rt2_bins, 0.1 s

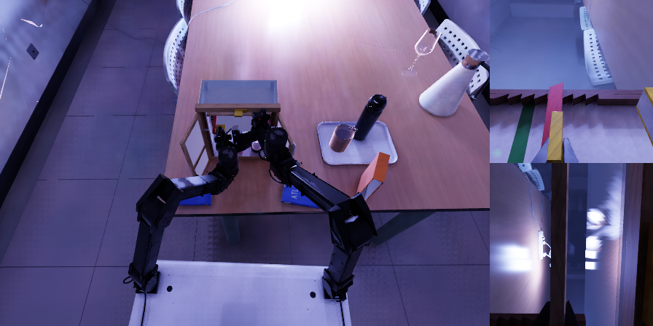R 501 -39 282, 94 35 0, 0 -1 100, 7. L 508 87 169, 96 27 -1, -1 1 -100, 7. Camera -100 -38 962, 51 3 -86, 3 -100 -2

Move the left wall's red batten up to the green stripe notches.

0 128 128 128 128 128 128 255 128 128 130 128 128 128 255
